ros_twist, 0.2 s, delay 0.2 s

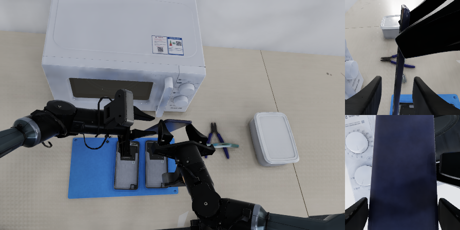R 251 -171 245, 93 15 -34, -5 96 28, 74. L 268 -110 217, 8 -92 -38, -99 -2 -15, 33. Camera -5 -10 867, 41 -22 -88, -8 -98 21

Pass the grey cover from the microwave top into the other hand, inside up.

right_twist: {linear: {x: 0.000, y: 0.000, z: 0.000}, angular: {x: 0.00, y: 0.00, z: 0.00}}
right_gripper: {position: 0.032}
left_twist: {linear: {x: 0.000, y: -0.028, z: -0.012}, angular: {x: 0.00, y: 0.00, z: 0.00}}
left_gripper: {position: 0.032}
